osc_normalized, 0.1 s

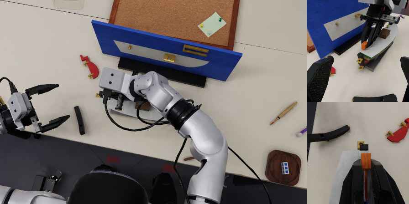R 310 109 101, -2 70 -71, 100 2 -2, 10. L 246 216 161, 58 -79 -20, -80 -59 0, 81. Camera 82 -54 940, 26 5 -96, 20 -98 0

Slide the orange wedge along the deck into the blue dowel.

[-0.005, -0.002, -0.001, -0.007, 0.015, 0.001, 1.00, 0.000, 0.000, 0.000, 0.000, 0.000, 0.000, -1.00]
